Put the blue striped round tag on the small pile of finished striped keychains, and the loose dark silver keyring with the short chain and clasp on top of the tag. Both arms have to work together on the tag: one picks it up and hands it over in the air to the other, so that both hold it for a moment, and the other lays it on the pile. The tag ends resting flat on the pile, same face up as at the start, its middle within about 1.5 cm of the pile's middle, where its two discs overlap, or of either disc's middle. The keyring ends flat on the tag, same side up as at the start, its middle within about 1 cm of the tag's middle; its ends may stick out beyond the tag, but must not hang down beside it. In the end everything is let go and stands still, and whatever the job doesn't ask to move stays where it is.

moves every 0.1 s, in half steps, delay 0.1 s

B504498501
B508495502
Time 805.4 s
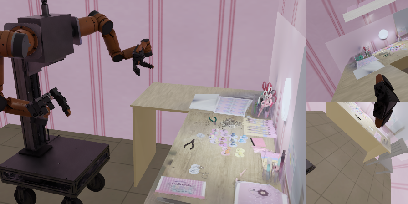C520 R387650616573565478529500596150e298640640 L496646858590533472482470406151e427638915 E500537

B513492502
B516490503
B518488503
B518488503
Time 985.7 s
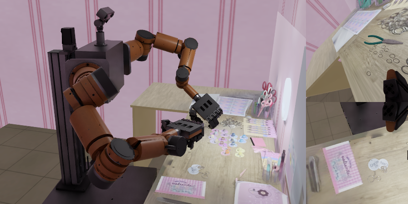C520 R535683603486598517405491471050e471632487 L587708719506582557596512473050e563594781 E500537

L473500496
L472500493500504500500
L474500490500506500500
L474500490500506500500
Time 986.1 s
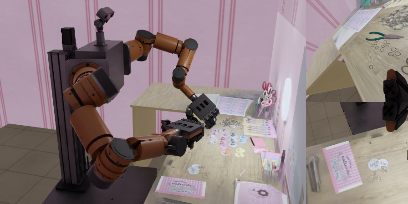C520 R535683603486598517405491471050e471632487 L581707718507582557595512472050e563595780 E500537

L478500492e501512504
L480500489500502502500e500512502
L478502488500502502500
L477500484500504500500
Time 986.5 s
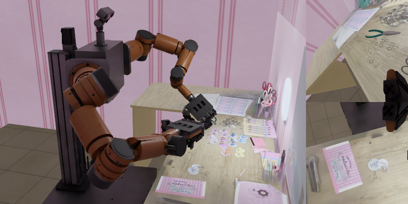C520 R535683603486598517405491471050e471632487 L577707716508582557594512469050e563597779 E500537

L475500484500506500500
L480500489
L484500489
L484500487500502500500
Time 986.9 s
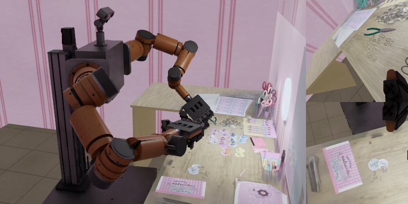C520 R535683603486598517405491471050e471632487 L572707713510582557593512466050e562598777 E500537

L482500489
L484500491500504500500
L486500490
L487500492
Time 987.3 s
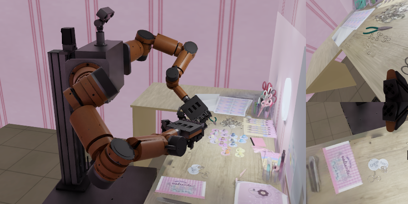C520 R535683603486598517405491471050e471632487 L569707710511582557593512465050e562599774 E500537

L488500492500502500500
L491500493
L491500495
L491500495e501508504
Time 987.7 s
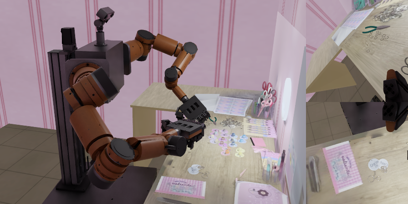C520 R535683603486598517405491471050e471632487 L567707709512582556592512464050e561600773 E500537

L493500495500502500500e501508504
L493500495
L493500495
L493500497
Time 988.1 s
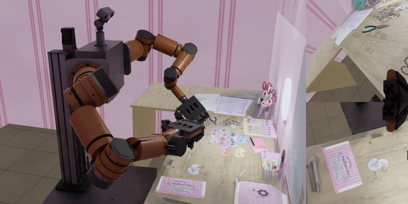C520 R535683603486598517405492471050e471632487 L565708708512582556592512463050e561601773 E500537

L495500497500502500500
L495500497
L495500497
L495500497
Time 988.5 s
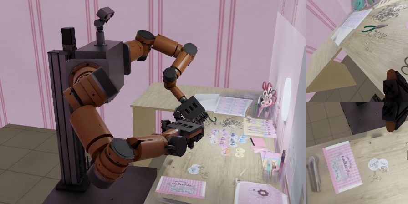C520 R535683603486598517405492471050e471632487 L564708707513582556592512462050e561601772 E500537

L496500499
L496500499
L495500497
L495500497500502502500
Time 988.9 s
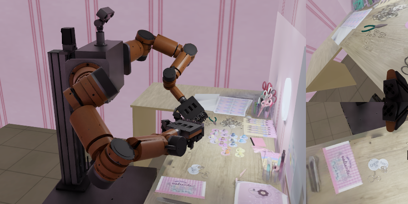C520 R535683603486598517405492471050e471632487 L564708707513582556592512462050e561602771 E500537

L496500499
L498498498
L497498496
hold
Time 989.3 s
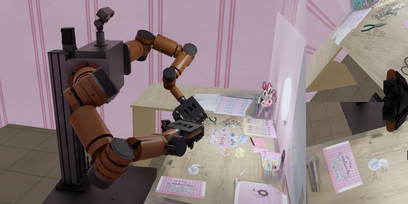C520 R535683603486598517405492471050e471632487 L563708706513582556591512461050e561602771 E500537

hold
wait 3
L490502491500506498500
L481502485498512498500
L481502485498512500500
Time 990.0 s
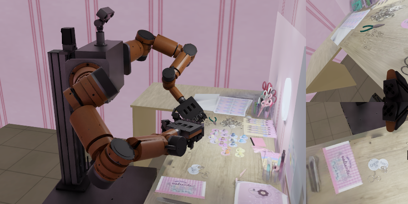C520 R535683603486598517405492471050e471632487 L561708704515582555590511458050e560602770 E500537

L483502485500512500500
L479502483500512500500
L479500481500514500500
L481500483500514500500
